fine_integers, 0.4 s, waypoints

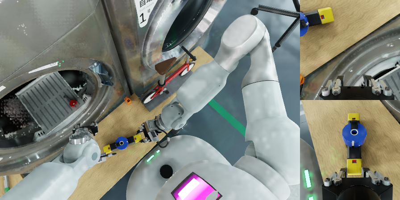R 312 -7 262, 18 48 -86, 94 -34 1, 37. L 498 133 394, 53 -7 -84, 48 85 23, 47. Camera 203 13 1180, 23 -20 -95, -66 -75 0
31211,-687,26181,-22715,-15926,-6276,3664,49849,13301,39420,7260,24743,1114,4715

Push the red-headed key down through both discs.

31216,-685,26183,-22714,-15929,-6273,2084,53162,12076,42036,1705,24463,1210,4735
